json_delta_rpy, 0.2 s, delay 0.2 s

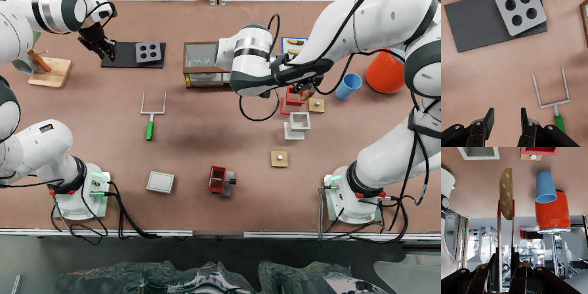R 287 -331 307, 1 -93 -36, 100 1 1, 27. L 427 416 241, 0 0 -100, -25 -97 0, 41. Camera -234 -27 1034, 36 1 -93, 1 -100 -1

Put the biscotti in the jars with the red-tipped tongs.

{"right": {"position": {"x": -13.1, "y": 1.5, "z": -7.6}, "rotation": {"roll": -2.6, "pitch": -0.2, "yaw": -0.1}, "grip": 0.30}, "left": {"grip": 0.45}}
